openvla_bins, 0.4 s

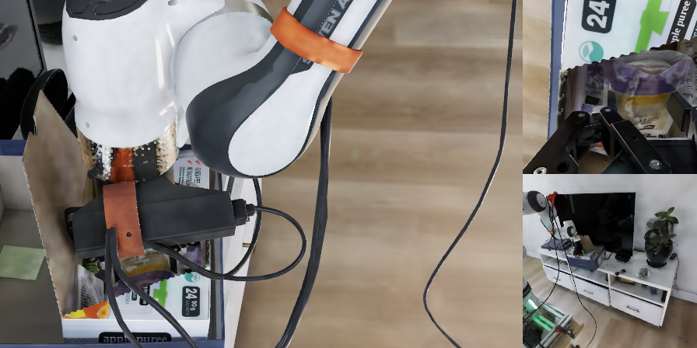R -122 97 910, -3 70 71, -97 14 -19, 53. Camera 747, 0 -78 -63

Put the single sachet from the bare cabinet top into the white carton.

128 128 128 128 128 128 37
